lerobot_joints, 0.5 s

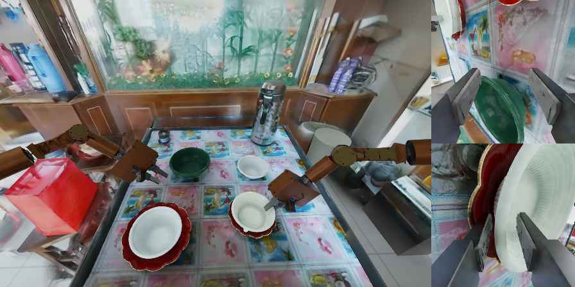R joints 45 45 -22 -92 -60 -40 36, 731 -192 45, -12 59 -80, -13 79 60, 20. L joints -22 45 -25 -72 72 -64 -32, 816 201 105, -1 -70 -71, -1 71 -70, 40. Base. Camera 400 1 597, 78 0 -62, 0 -100 0
{"right_j1.pos": 45.3, "right_j2.pos": 44.8, "right_j3.pos": -21.9, "right_j4.pos": -92.2, "right_j5.pos": -59.8, "right_j6.pos": -40.4, "right_j7.pos": 35.6, "right_grip.pos": 23, "left_j1.pos": -21.9, "left_j2.pos": 44.6, "left_j3.pos": -24.9, "left_j4.pos": -71.8, "left_j5.pos": 72.0, "left_j6.pos": -63.8, "left_j7.pos": -31.8, "left_grip.pos": 48, "forward.pos": 0.0, "left.pos": 0.0, "turn_left.pos": 0.0}

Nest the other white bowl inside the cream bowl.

{"right_j1.pos": 48.4, "right_j2.pos": 41.2, "right_j3.pos": -19.7, "right_j4.pos": -88.3, "right_j5.pos": -56.4, "right_j6.pos": -46.0, "right_j7.pos": 33.5, "right_grip.pos": 38, "left_j1.pos": -21.9, "left_j2.pos": 44.6, "left_j3.pos": -24.9, "left_j4.pos": -71.8, "left_j5.pos": 72.0, "left_j6.pos": -63.8, "left_j7.pos": -31.8, "left_grip.pos": 47, "forward.pos": 0.0, "left.pos": 0.0, "turn_left.pos": -0.1}
